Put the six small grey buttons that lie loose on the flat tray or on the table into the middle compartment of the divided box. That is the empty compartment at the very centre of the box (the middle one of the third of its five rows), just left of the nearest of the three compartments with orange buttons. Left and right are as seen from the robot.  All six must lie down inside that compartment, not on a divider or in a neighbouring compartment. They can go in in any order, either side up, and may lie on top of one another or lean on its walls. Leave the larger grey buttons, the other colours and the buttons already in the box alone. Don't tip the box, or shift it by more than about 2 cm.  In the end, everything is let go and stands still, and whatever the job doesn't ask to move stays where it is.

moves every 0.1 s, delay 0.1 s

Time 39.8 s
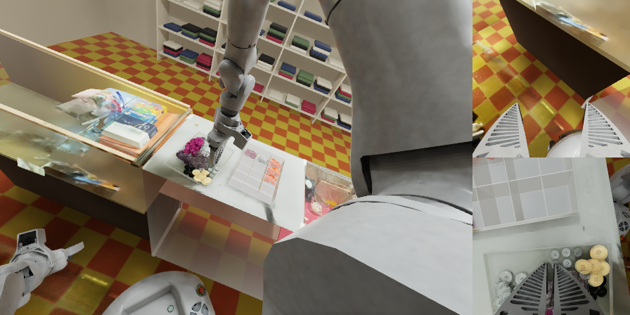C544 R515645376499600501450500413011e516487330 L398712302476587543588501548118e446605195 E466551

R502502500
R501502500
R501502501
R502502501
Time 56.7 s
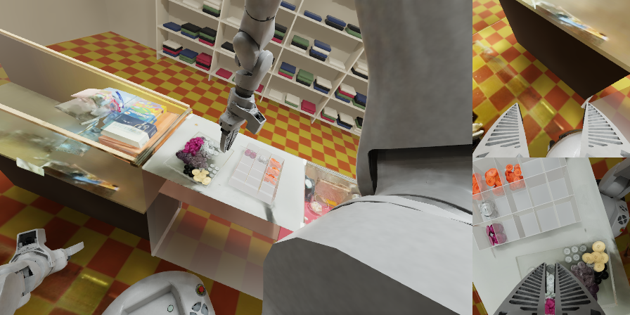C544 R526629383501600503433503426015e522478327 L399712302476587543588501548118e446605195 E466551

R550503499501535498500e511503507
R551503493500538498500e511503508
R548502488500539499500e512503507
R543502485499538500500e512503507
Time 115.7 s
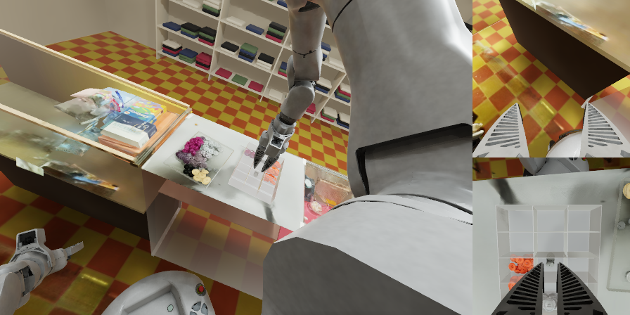C544 R561639374500600500406500535025e532486336 L398712302476587543588501548118e446605195 E466551

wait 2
R500486501e500490495
R500458501e501472484
R502448500e501467480
R501469501e501480487
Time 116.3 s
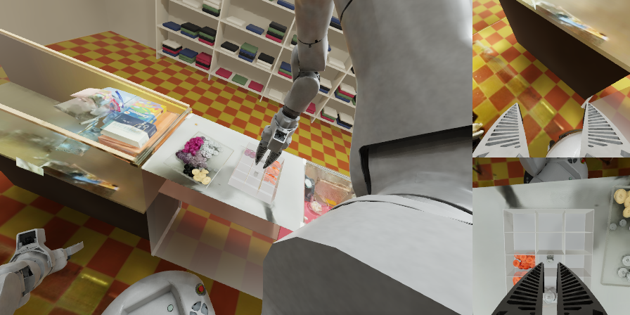C544 R560628374500600500406500535024e532481333 L398712302476587543588501548118e446605195 E466551

R502489500
R504497498
R504498498
R504498499
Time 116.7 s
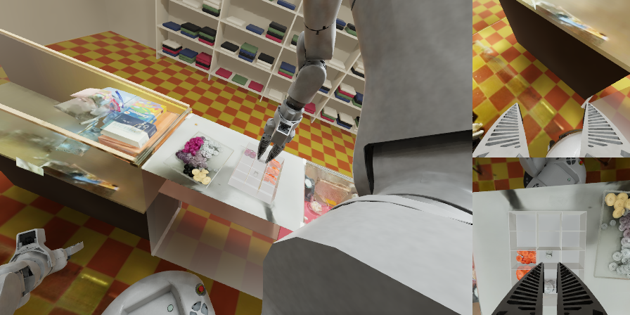C544 R560626374500600500406500534024e532478330 L398712302476587543588501548118e446605195 E466551

R504498499
R504498499
R504498498
R504498498
R504498499
R503498499
R503498499
R504498498
R503498498
R504498499e501498499
R507498499500496498500e500498499
R510499499500492496500e499498499
R509500501500488495500e498498498
R511499503499484494500e497499499
R511498506500481493500e496498498
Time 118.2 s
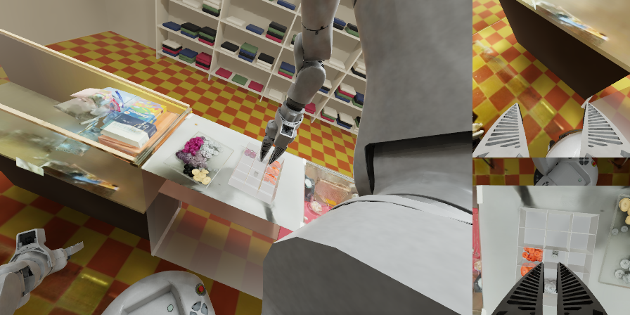C544 R564626373507600499402507519024e531477330 L398712302476587543588501548118e446605195 E466551

R508498511500477493500e495498497
R505498514500474493500e495498497
R499499518500472494500e494498497
R492499520500469495500e494497496
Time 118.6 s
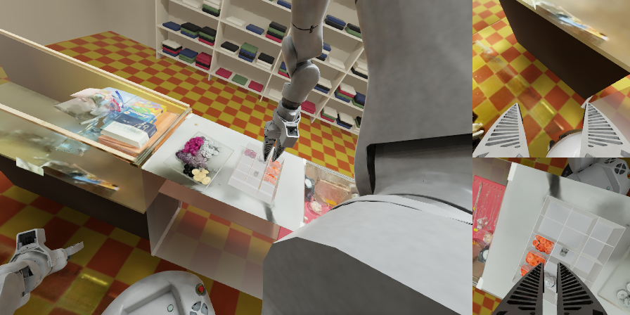C544 R566626378516599503403516483024e529477329 L398712302476587543588501548118e446605195 E466551

R484499521500467496500e493496495
R475500520500465497500e493496495
R467501518499464498500e492496495
R460502513498464500500e493496495
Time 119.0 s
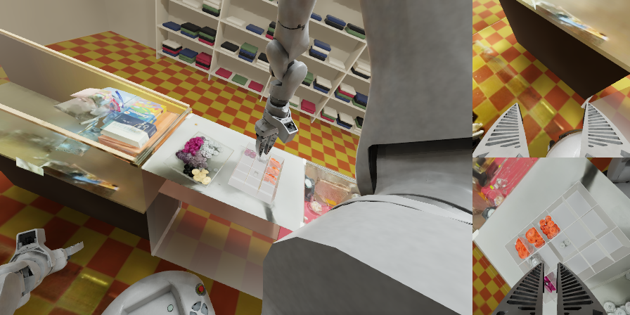C544 R557627385517598510424520438024e526476328 L398712302476587543588501548118e446605195 E466551

R454503507498464501500e493496495
R450505500497465502500e493496495
R450505494496466502500e493497495
R451505487495467502500e493498495
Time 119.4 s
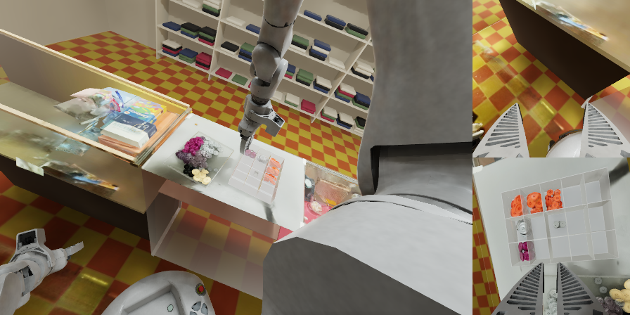C544 R540630385511599512459515410024e524476326 L398712302476587543588501548118e446605195 E466551

R454504481494469503500e493497495
R458504477494472503500e494498496
R464503476494476502500e495498496
R472502477495479502500e496498496
